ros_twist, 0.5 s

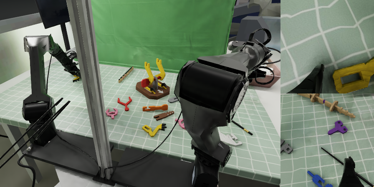R 279 -370 227, 74 -8 -66, -10 -100 1, 38. L 490 482 13, 47 -18 -86, -36 -93 0, 88. Camera -390 -207 531, 81 25 -54, 29 -96 0

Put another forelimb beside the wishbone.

right_twist: {linear: {x: 0.000, y: 0.000, z: 0.000}, angular: {x: 0.00, y: 0.00, z: 0.00}}
right_gripper: {position: 0.037}
left_twist: {linear: {x: 0.003, y: -0.001, z: 0.003}, angular: {x: -0.01, y: 0.00, z: 0.00}}
left_gripper: {position: 0.024}
